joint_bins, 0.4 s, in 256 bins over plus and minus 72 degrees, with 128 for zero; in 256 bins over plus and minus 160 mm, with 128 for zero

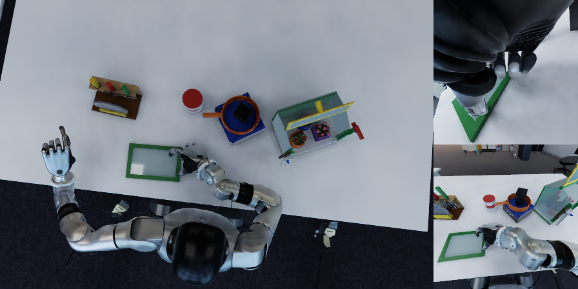R joints -41 -20 70 -22 -12 49 19, 210 121 13, -38 47 -80, -80 -60 3, 51, tips -16 -65 136, -16 -129 133, 0 -81 80, 14 -82 76, 29 -85 72. L joints 33 70 -2 28 21 -9 78, 217 448 138, 93 27 -26, 28 -5 96, 53, tips -11 59 137, -13 126 133, -1 80 80, 14 84 74, 31 84 74. Camera 85 -33 1461, 14 3 -99, 20 -98 0

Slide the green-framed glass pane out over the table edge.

136 107 122 114 130 119 130 135 128 128 128 128 128 128 128 128 128 128 128 128 128 128 128 128 128 128 128 128 128 128 151 128 128 128 128 128 128 128 128 128 128 128 128 128 128 128
